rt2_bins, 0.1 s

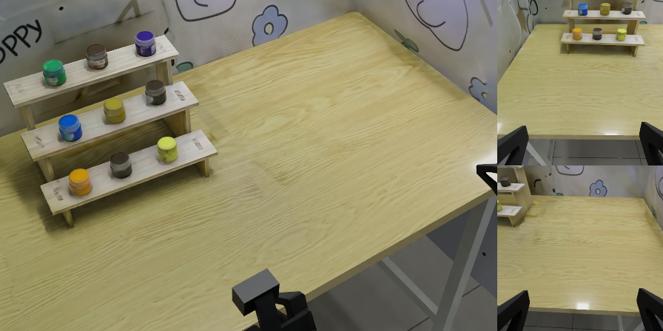R 445 -235 202, 94 2 -34, 2 -100 -1, 89. L 447 231 198, 93 -3 -37, -3 -100 1, 89. Base. Camera 59 480 909, 58 -41 -71, -57 -82 0

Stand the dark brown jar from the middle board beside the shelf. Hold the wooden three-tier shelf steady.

0 128 128 128 128 128 128 2 128 128 128 128 128 128 3 132 129 129
